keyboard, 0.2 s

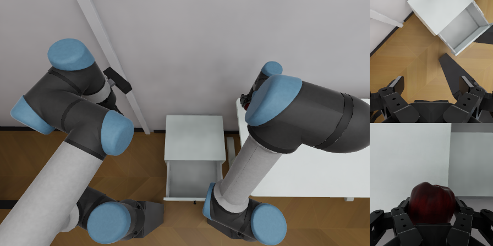R 357 884 506, 1 100 0, -100 1 0, 60. L -231 582 279, 1 100 -2, 73 -2 -68, 85. Camera 983, 1 91 41, 100 -1 0

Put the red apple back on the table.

R> d20 f15 w14 x39
